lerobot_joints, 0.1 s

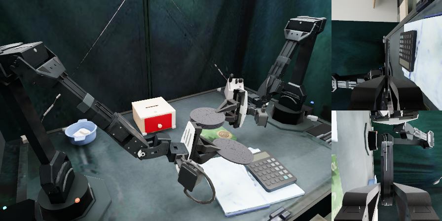R joints -5 2 64 0 -64 -89, 15 -64 133, 3 100 -2, 0 2 100, 17. L joints -23 -7 58 -12 -39 97, -138 76 134, -26 -94 -21, 4 21 -98, 3. Camera -478 415 509, 77 -42 -48, -48 -88 -1
{"right_j1.pos": -4.5, "right_j2.pos": 2.2, "right_j3.pos": 63.6, "right_j4.pos": -0.4, "right_j5.pos": -64.5, "right_j6.pos": -89.5, "right_grip.pos": 31, "left_j1.pos": -23.4, "left_j2.pos": -7.3, "left_j3.pos": 57.9, "left_j4.pos": -12.3, "left_j5.pos": -38.5, "left_j6.pos": 97.1, "left_grip.pos": 6}

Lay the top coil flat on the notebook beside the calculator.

{"right_j1.pos": -4.5, "right_j2.pos": 2.2, "right_j3.pos": 63.6, "right_j4.pos": -0.4, "right_j5.pos": -64.5, "right_j6.pos": -89.5, "right_grip.pos": 0, "left_j1.pos": -21.8, "left_j2.pos": -4.2, "left_j3.pos": 56.8, "left_j4.pos": -7.0, "left_j5.pos": -34.8, "left_j6.pos": 94.1, "left_grip.pos": 0}
